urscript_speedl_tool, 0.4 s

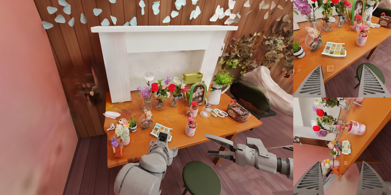R 322 539 385, -75 31 58, 33 94 -7, 119. L 94 557 390, 25 66 71, 94 0 -34, 119. Base. Camera 681, 0 54 84, 100 0 0

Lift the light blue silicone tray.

speedl(in_tool([0.000, 0.000, 0.000, 0.00, 0.00, 0.00]), a=5) # right
rq_move(2) # right
speedl(in_tool([0.000, 0.000, 0.000, 0.00, 0.00, 0.00]), a=5) # left
rq_move(3) # left
set_base([0.044, 0.017, -0.029])
